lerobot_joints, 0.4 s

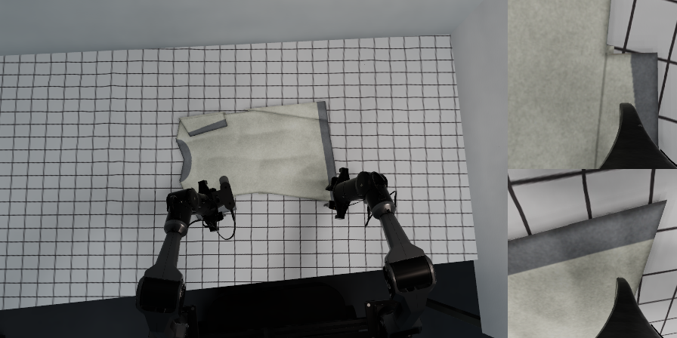R joints 11 113 -74 28 57 95, 349 -156 49, -6 35 -93, -98 17 13, 42. L joints -13 110 -67 -28 53 84, 334 167 51, -3 -34 -94, -97 -22 11, 42. Camera 240 65 1461, 14 0 -99, -4 -100 0
{"right_j1.pos": 10.9, "right_j2.pos": 113.3, "right_j3.pos": -73.7, "right_j4.pos": 28.2, "right_j5.pos": 56.7, "right_j6.pos": 95.3, "right_grip.pos": 42, "left_j1.pos": -13.0, "left_j2.pos": 110.3, "left_j3.pos": -66.6, "left_j4.pos": -27.6, "left_j5.pos": 52.6, "left_j6.pos": 83.9, "left_grip.pos": 42}

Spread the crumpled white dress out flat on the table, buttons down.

{"right_j1.pos": 11.0, "right_j2.pos": 113.3, "right_j3.pos": -73.6, "right_j4.pos": 28.2, "right_j5.pos": 56.6, "right_j6.pos": 95.3, "right_grip.pos": 42, "left_j1.pos": -13.6, "left_j2.pos": 110.8, "left_j3.pos": -66.4, "left_j4.pos": -27.8, "left_j5.pos": 53.3, "left_j6.pos": 84.0, "left_grip.pos": 42}
